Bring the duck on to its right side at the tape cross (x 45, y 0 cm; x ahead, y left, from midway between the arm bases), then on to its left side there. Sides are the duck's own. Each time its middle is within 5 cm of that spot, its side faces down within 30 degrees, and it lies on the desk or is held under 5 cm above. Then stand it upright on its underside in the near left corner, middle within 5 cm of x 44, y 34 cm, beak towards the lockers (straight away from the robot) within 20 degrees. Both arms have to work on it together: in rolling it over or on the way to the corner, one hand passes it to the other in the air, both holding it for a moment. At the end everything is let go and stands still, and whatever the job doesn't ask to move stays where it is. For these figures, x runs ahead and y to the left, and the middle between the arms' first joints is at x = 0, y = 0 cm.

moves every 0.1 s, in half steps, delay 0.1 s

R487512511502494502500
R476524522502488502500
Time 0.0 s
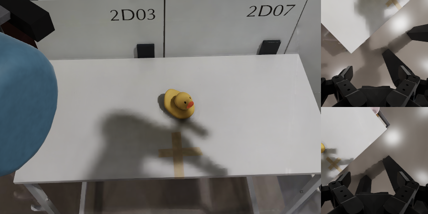C555 R575603323500600501577500436085 L449603315502600501578499437085

R444558554506470504500
R414590578508456507500
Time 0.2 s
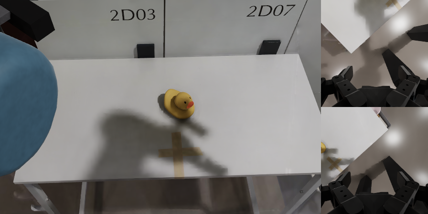C555 R574604324500600502578501437085 L449603315502600501578499437085

R389618602511440509500
R370638617515428511500
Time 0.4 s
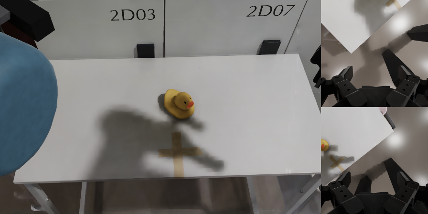C555 R570608329499600504583503444085 L449603315502600501578499437085

R359650624517420511500
R353656628521414512500
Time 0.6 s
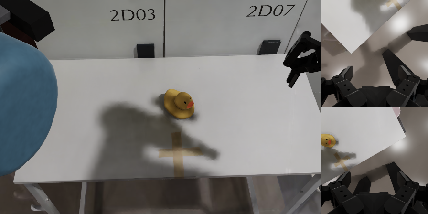C555 R563616336496600506590506456085 L449603315502600501578499437085

R353658626523410510500
R353660626526406508500
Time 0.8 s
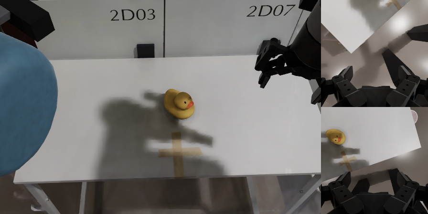C555 R555624344492599510596510473085 L449603315502600501578499437085

R357660622530400506500
R359660619534398504500
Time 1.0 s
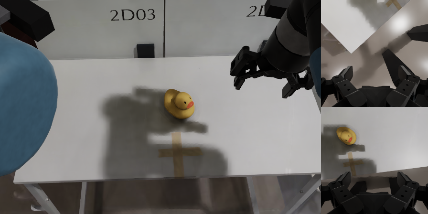C555 R546633352488598514599513492085 L449603315502600501578499437085

R366656613538394503500
R372652607542390499500
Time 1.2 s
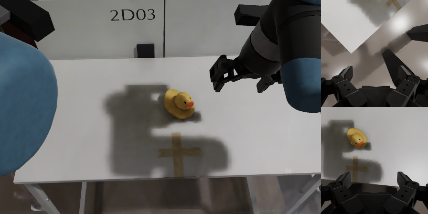C555 R538643360484597518598513514085 L449603315502600501578499437085

R389636591540398497500
R405620576540406497500
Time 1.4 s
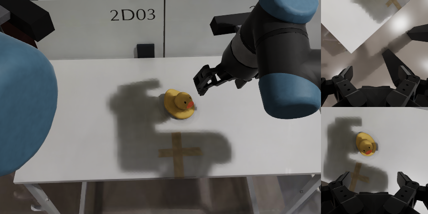C555 R531651367480595522592511536085 L449603315502600501578499437085

R428590555532426496500
R447568538526444498500
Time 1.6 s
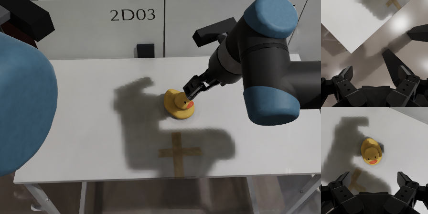C555 R525659372475594525583507555085 L449603315502600501578499437085

R466544524516464497500
R479526513510478499500
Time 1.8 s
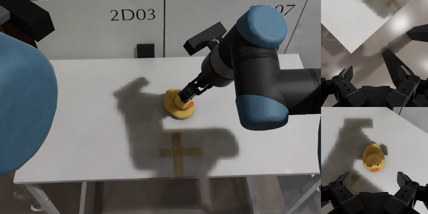C555 R521663375473592528575503566085 L449603315502600501578499437085

R488516505504488498500
R494508502502494500500
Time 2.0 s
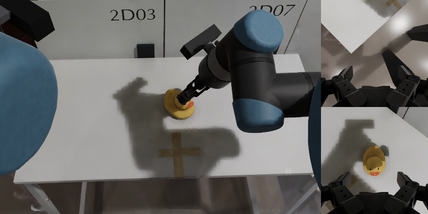C555 R520665376472591529572501570085 L449603315502600501578499437085

R496506500
R496504498
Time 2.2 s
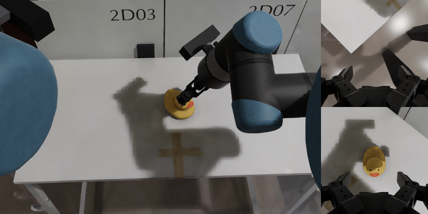C555 R520665377471591529571500571085 L449603315502600501578499437085

R498504498
hold
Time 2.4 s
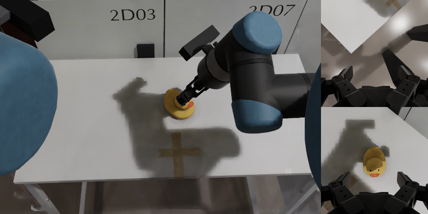C555 R519665377471591529570500571085 L449603315502600501578499437085

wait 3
R496514506
R491528511500498500500
R484554523500496500500
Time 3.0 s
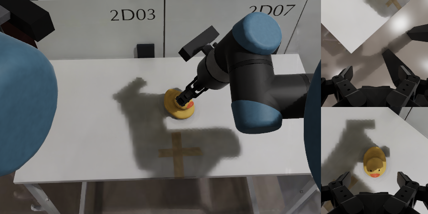C555 R519666377471591529570500571085 L449603315502600501578499437085

R476574532
R474580534
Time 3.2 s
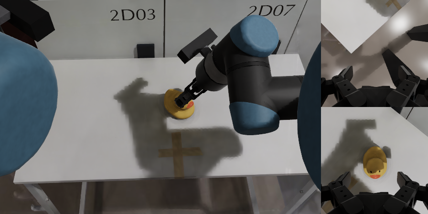C555 R518669377471591528570500572085 L449603315502600501578499437085

R474582532
R478566527
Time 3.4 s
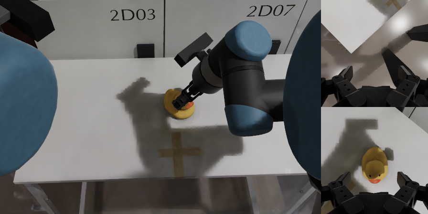C555 R517674379470591528569500572085 L449603315502600501578499437085

R483550521
R489530515500498500460
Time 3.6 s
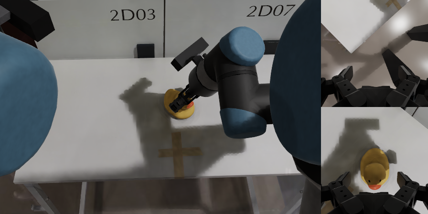C555 R515679381470591528569501572085 L449603315502600501578499437085

R493516512500498498460
R497506508500498498460
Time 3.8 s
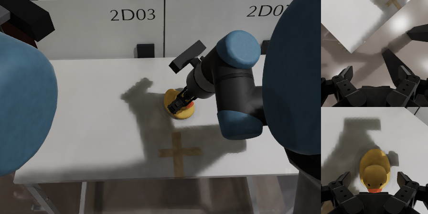C555 R514681381470591528569501573085 L449603315502600501578499437085

R500502506
R500500504502500500460
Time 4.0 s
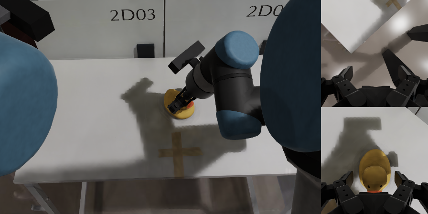C555 R514682382470591527568500573068 L449603315502600501578499437085

R500498504502500500460
R500498504502500500460
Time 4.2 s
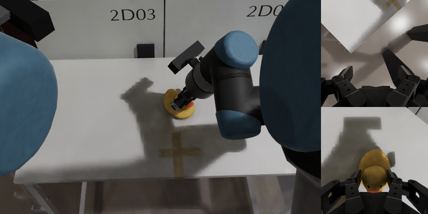C555 R514682382470591527568500573046 L449603315502600501578499437085

R500498502500500500460
R500500502500500500460
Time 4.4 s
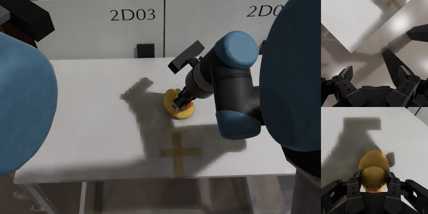C555 R514682382470591528568500573039 L449603315502600501578499437085

R500500500500500500462
R500500500500500500463
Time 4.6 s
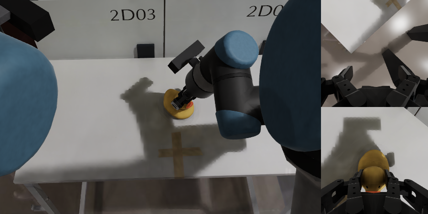C555 R514682382470591528568500573037 L449603315502600501578499437085

R500500500500500500463
R500486496 L512514507502508496500
R500472494 L521526515505516492500
R501456480520478501490 L550562534515536481500
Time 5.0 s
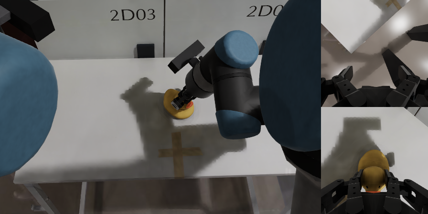C555 R514681382470591528568500573037 L450603316502600501577499436085

R502444468540458501490 L577592551522552471500
R502440440568434499490 L600618567533570464500
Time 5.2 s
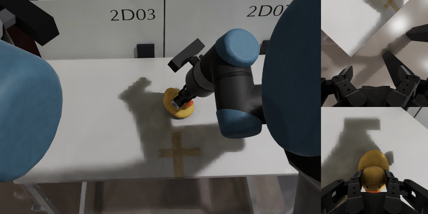C555 R514679382470591529566498575037 L452606317505600503574498433085

R504438418588418496490 L617636576541580461500
R503448394605412489490 L625644581549588459500
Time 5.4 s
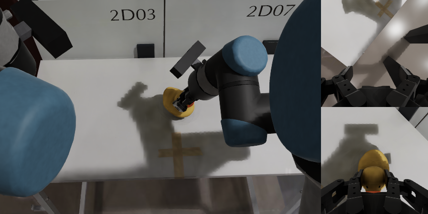C555 R514676379465587535557489582037 L457613321513599507564497423085

R503456376616410482490 L629648581557590460500
R501474368622416474490 L631648581563592462500
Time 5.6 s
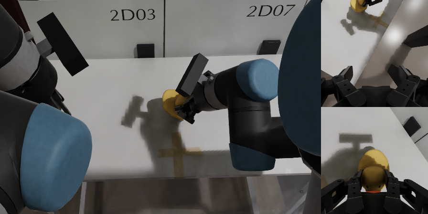C555 R514673372457576548536466587037 L467624328526595515545502411085

R499486366624422469490 L631648579569590465500
R499502378623434464490 L627642575576588467500
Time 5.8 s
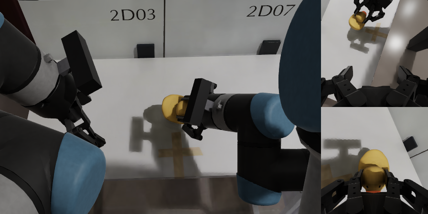C555 R514672367452568556524449583037 L473630332534592520533508406085

R498514388623440462490 L625638573580584470500
R498522408615452462490 L612624562578574473500
